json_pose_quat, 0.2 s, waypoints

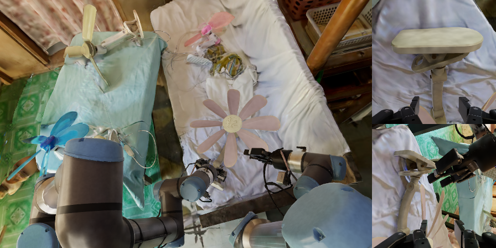R 391 -273 125, 23 74 -63, 8 64 77, 44. L 356 -142 20, 48 -26 -84, 41 91 -5, 61. Camera 141 -98 1027, 37 10 -92, 12 -99 -6
{"right": {"position": [0.391, -0.273, 0.125], "rotation": [0.089, 0.084, 0.900, 0.418], "gripper": 0.044}, "left": {"position": [0.356, -0.142, 0.020], "rotation": [0.270, 0.193, 0.939, -0.085], "gripper": 0.061}}

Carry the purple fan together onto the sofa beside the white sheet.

{"right": {"position": [0.390, -0.276, 0.148]}, "left": {"position": [0.346, -0.136, 0.041]}}
